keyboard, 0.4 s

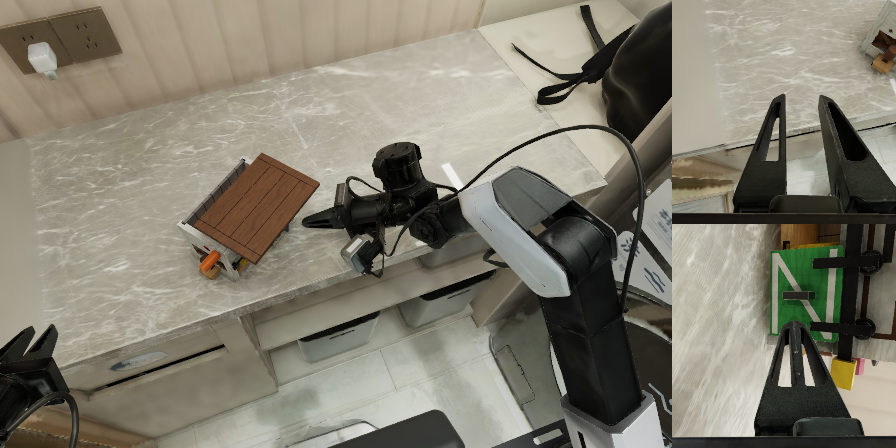R -42 630 386, -93 35 4, -34 -92 19, 0. L -334 485 147, -12 51 85, 99 0 14, 22. Camera 675, 0 85 52, 100 0 0

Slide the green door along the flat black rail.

R> a10 f2 w7 L> x1
